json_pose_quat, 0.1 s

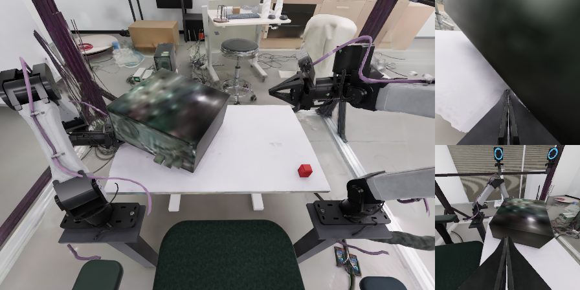R 235 -124 291, 13 98 -16, 99 -13 -2, 0. L 328 378 24, 29 -92 -25, -83 -37 42, 0. Camera -209 43 565, 67 -2 -74, -2 -100 2
{"right": {"position": [0.235, -0.124, 0.291], "rotation": [0.435, -0.576, -0.495, -0.483], "gripper": 0.000}, "left": {"position": [0.328, 0.378, 0.024], "rotation": [0.464, 0.726, -0.313, 0.399], "gripper": 0.000}}

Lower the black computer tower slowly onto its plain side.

{"right": {"position": [0.236, -0.124, 0.293], "rotation": [0.433, -0.576, -0.495, -0.486]}, "left": {"position": [0.342, 0.366, 0.050], "rotation": [0.486, 0.717, -0.284, 0.411]}}
